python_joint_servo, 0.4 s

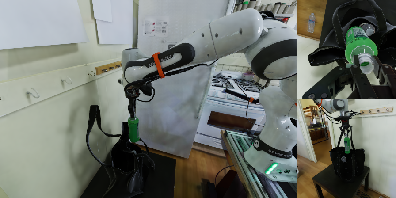R joints 36 41 -43 -88 27 117 -27, 691 18 499, -3 -4 -100, -23 97 -3, 27. Camera 480 556 879, 21 -88 -44, -96 -26 7
arm.servo_j([0.627, 0.709, -0.758, -1.539, 0.472, 2.044, -0.466])
arm.gripper.move(0.027)

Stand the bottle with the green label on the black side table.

arm.servo_j([0.721, 0.631, -0.788, -1.648, 0.443, 2.076, -0.432])
arm.gripper.move(0.000)
